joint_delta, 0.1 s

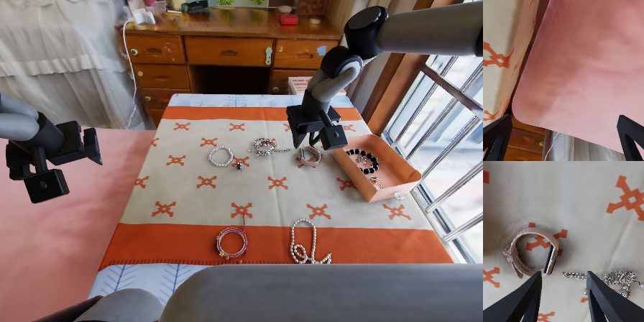R joints -85 36 -80 -81 -30 -62 -54, 467 -97 78, 0 1 -100, -21 98 1, 38. L joints 59 91 96 -111 14 -65 -99, 361 400 106, 23 10 -97, -43 90 -1, 89. Torso joints 455. Base. Camera 65 61 438, 69 -1 -73, -1 -100 0

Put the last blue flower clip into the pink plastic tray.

R496471497492531531463502
